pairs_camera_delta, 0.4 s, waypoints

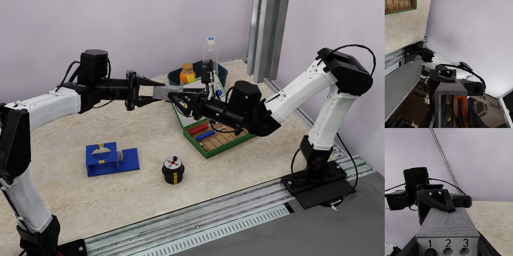R -44 -90 1054, -91 -38 17, 27 -23 93, 58. L -88 -99 1064, 96 1 27, 8 -96 -26, 32. Camera 909, -1 -77 -64

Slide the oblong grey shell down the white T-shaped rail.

R: position x=+0 y=+0 z=+0 grip=+24 | L: rotation rx=+0.0 ry=-0.1 rz=-0.1 grip=-32
